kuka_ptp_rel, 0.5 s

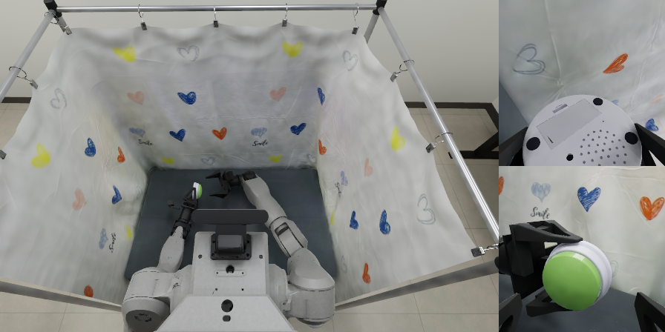R joints -29 -6 38 54 -35 26 87, 542 136 148, -32 92 21, 94 29 17, 89. L joints -21 17 -5 -104 94 4 21, 514 210 141, 94 -27 18, -22 -10 97, 85. Camera -87 -35 1385, 52 -2 -86, -1 -100 2

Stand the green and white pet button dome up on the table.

R: PTP_REL {A1 -2.62, A2 4.05, A3 2.40, A4 -7.66, A5 -10.37, A6 8.45, A7 7.37}
R: GRIP(89.5)
L: PTP_REL {A1 -2.36, A2 -6.80, A3 4.95, A4 -4.08, A5 13.79, A6 3.04, A7 -5.60}
L: GRIP(44.8)
